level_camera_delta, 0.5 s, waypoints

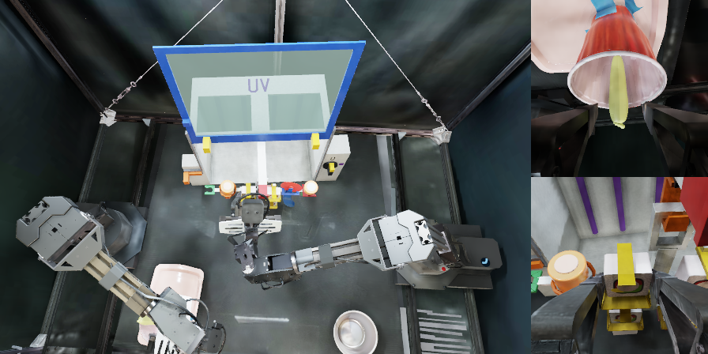R -39 802 289, -6 31 95, 100 8 4, 37. L -257 858 -23, -53 84 9, -19 -2 -98, 41. Camera 1000, 1 92 39, 100 -1 0

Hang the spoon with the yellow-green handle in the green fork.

R500500500500500500463 L472543507500500500499
